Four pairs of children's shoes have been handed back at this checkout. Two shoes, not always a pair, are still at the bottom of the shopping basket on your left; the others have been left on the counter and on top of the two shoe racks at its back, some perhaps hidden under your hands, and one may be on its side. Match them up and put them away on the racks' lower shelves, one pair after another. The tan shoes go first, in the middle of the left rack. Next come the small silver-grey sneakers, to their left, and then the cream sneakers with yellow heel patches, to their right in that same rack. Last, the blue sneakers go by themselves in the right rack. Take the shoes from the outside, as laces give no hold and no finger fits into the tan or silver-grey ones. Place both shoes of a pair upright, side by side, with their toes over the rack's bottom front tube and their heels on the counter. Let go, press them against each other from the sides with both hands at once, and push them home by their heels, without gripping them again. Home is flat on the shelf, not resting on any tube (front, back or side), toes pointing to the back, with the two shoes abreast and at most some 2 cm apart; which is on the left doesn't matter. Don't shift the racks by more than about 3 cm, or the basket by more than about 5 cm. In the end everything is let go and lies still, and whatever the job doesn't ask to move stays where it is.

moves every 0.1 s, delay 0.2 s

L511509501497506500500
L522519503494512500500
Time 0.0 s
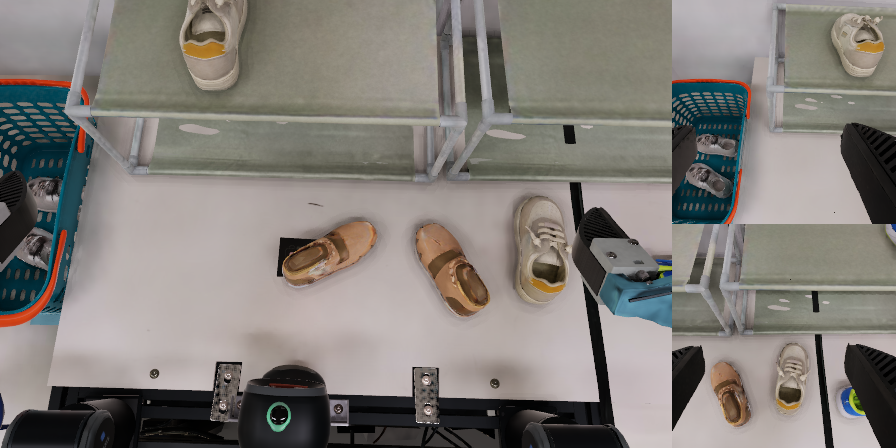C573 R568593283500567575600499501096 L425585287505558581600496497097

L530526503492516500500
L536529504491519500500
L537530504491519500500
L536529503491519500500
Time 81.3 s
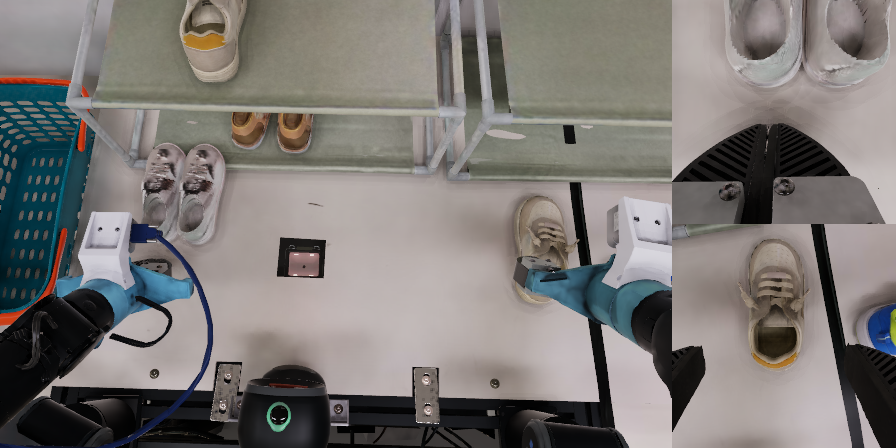C573 R574642280506590542599501484096 L436666287504589546600497496000

hold
hold
hold
hold
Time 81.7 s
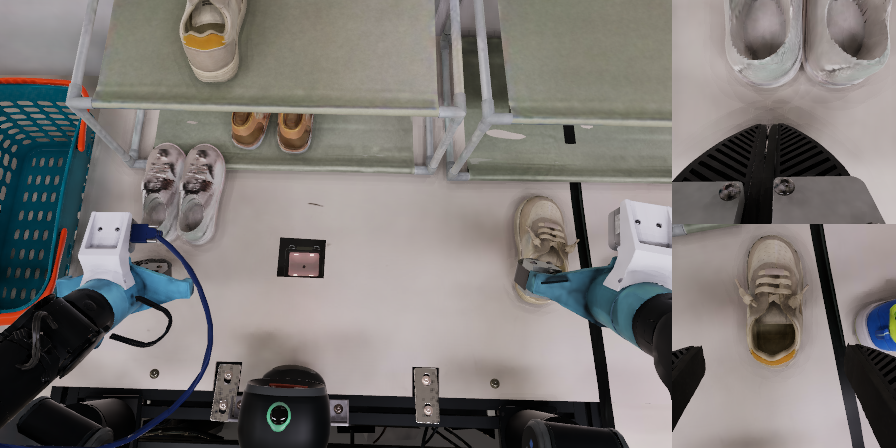C573 R574642280506591542599502484096 L436666287504589546600497496000

L500501508499494500500
L500502516499489500500
L501500523500489500500
L502498525501491500500
L502496527501496500500
L501494529501498501500
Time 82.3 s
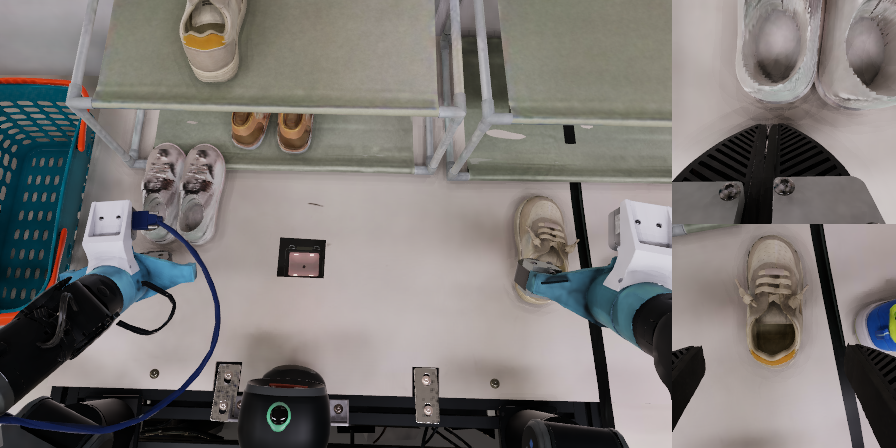C573 R574642280506591542599502484096 L435667291499589545600499505000

L499493531502501501500
L498492532504502502500
L498490533506503501500
L499487534508504499500
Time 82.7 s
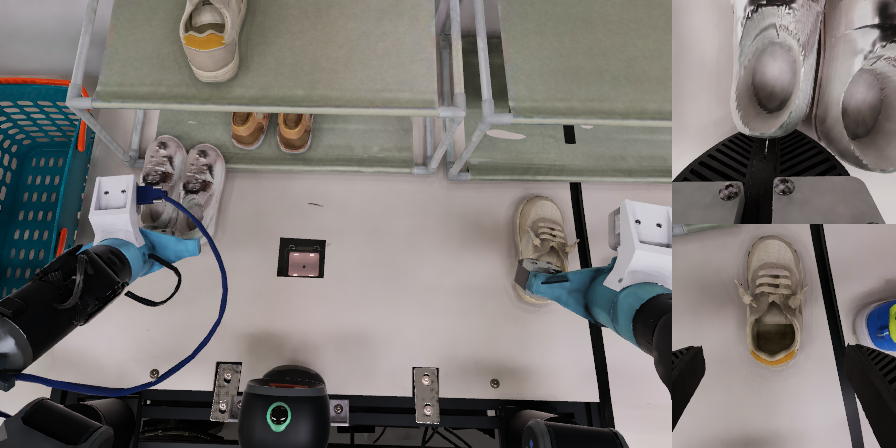C573 R574642280506591542599502484096 L435667299496589545600501506000

L499486534510504498500
L500485533510505498500
L501485532510504498500
L501485532510505498500
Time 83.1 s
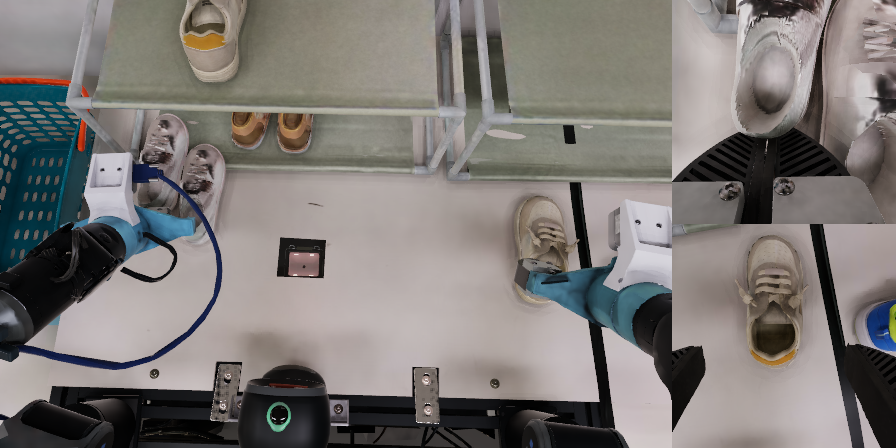C573 R574642280506591542599502484096 L434665307498586551600501503000

L502488524508503498500
L504491516506503498500
L503493498502501499500
L502494484
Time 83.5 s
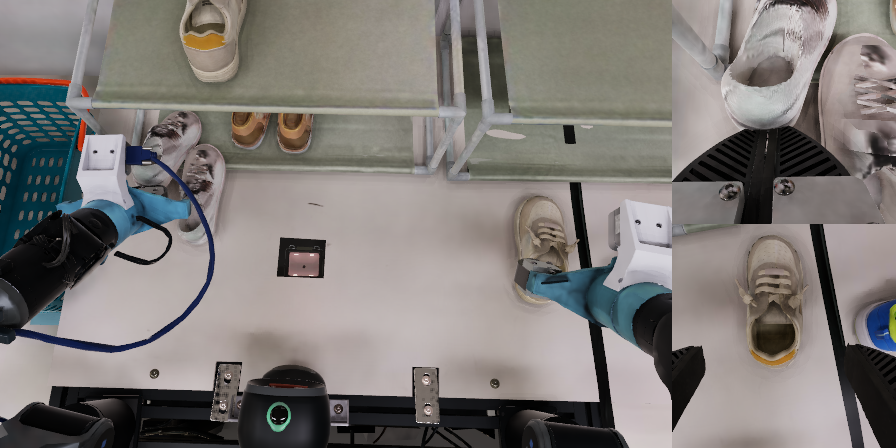C573 R574642280506591542599502484096 L433662315501582557600499499000

L501494473499500500500
L500497464497499500500
L500498460495499500500
L500499458494499500500
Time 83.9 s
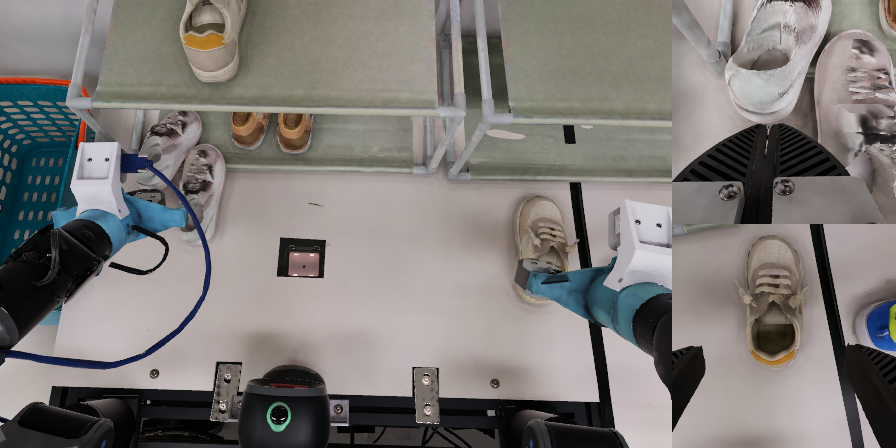C573 R574642280506591542599502484096 L433660310502581559600498499000

L501500458494499500500
L502501458493500499500
L507503464493501498500
L513506468493503496500
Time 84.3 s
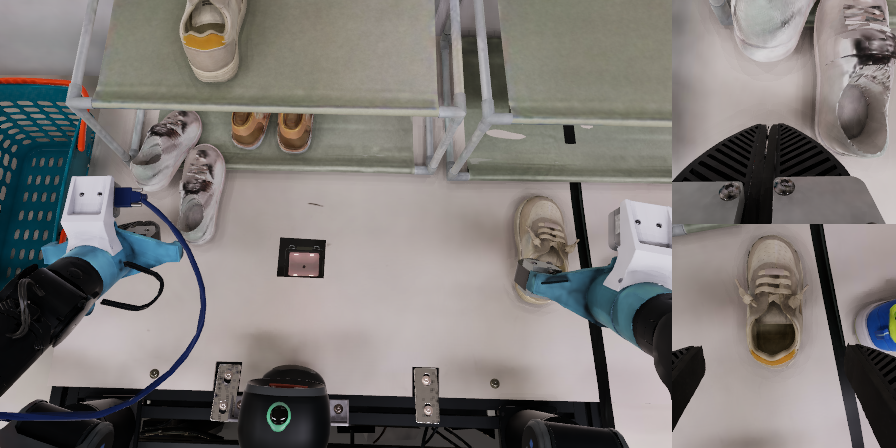C573 R574642280506591542599502484096 L433659297502584555600498499000

L521509478493504494500
L524510486494505493500
L523509491495505493500
L521509494496504494500
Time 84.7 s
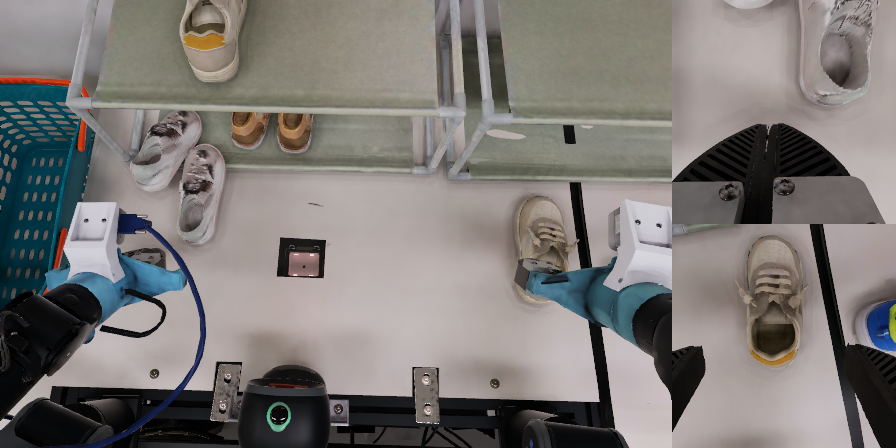C573 R574642280506591542599502484096 L437661289507587549600494496000

L519507497497504495500
L516506499497503496500
L514505499498503496500
L513504500498502496500
